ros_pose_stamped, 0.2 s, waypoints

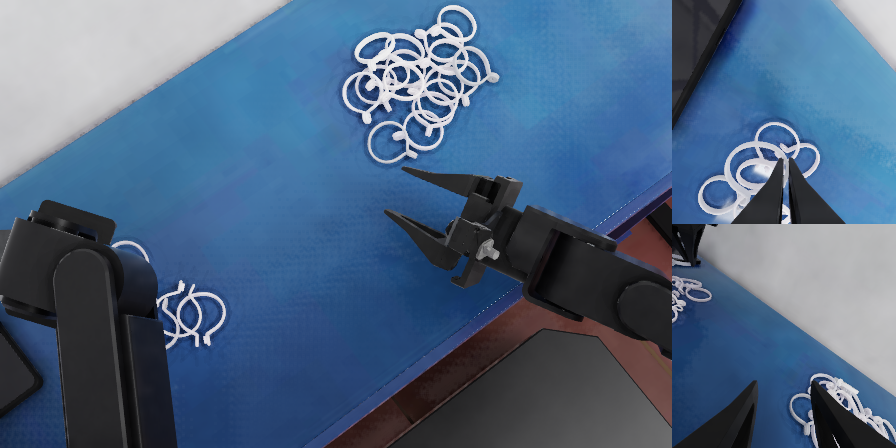R 484 -53 96, 89 40 -21, 45 -79 41, 40. L 618 233 59, 23 -1 -97, 59 -80 15, 4. Base. Camera 328 143 885, 21 -15 -97, -59 -80 0
right_pose: {position: {x: 0.4840, y: -0.0527, z: 0.0958}, orientation: {x: 0.710, y: 0.321, z: 0.627, w: 0.003}}
right_gripper: {position: 0.0396}
left_pose: {position: {x: 0.6178, y: 0.2332, z: 0.0594}, orientation: {x: 0.942, y: 0.316, z: 0.109, w: 0.042}}
left_gripper: {position: 0.0035}
base: {forward: 0.0000, left: 0.0000, turn_left: 0.000}

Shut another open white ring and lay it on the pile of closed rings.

right_pose: {position: {x: 0.4812, y: -0.0455, z: 0.1021}, orientation: {x: 0.689, y: 0.335, z: 0.643, w: 0.016}}
right_gripper: {position: 0.0410}
left_pose: {position: {x: 0.6077, y: 0.2161, z: 0.0690}, orientation: {x: 0.939, y: 0.314, z: 0.116, w: 0.071}}
left_gripper: {position: 0.0000}
